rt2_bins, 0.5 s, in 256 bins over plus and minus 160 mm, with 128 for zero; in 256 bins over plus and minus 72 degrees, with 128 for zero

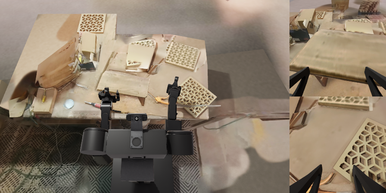R 521 -258 146, 68 -14 -72, -22 -97 -3, 54. L 447 223 220, 93 -1 -36, -1 -100 0, 99. Camera -183 -41 1359, 46 1 -89, 1 -100 -1

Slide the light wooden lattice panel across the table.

0 172 112 84 133 160 111 114 128 128 128 128 128 128 3
